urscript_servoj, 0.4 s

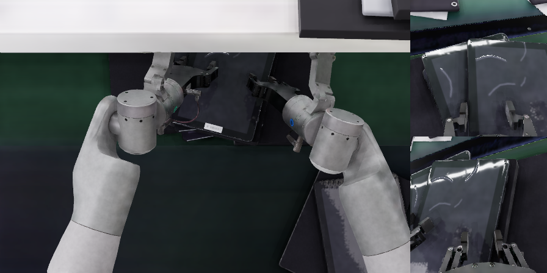R joints 20 9 -23 -89 66 45 -37, 563 -62 86, 67 33 -67, 2 -91 -42, 35. L joints -26 7 22 -79 -34 52 9, 598 61 86, 67 -35 -66, -29 -94 20, 51. Camera 132 53 1098, 31 -1 -95, -2 -100 0
servoj([0.3443, 0.1631, -0.3986, -1.5602, 1.1525, 0.7864, -0.6374]) # right
rq_move(129) # right
servoj([-0.4609, 0.1209, 0.3833, -1.3765, -0.5900, 0.9057, 0.1493]) # left
rq_move(72) # left

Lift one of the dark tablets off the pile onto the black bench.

servoj([0.3635, 0.1582, -0.3997, -1.5905, 1.2070, 0.8085, -0.6890]) # right
rq_move(132) # right
servoj([-0.4805, 0.1448, 0.4123, -1.4191, -0.6862, 0.9364, 0.2082]) # left
rq_move(76) # left
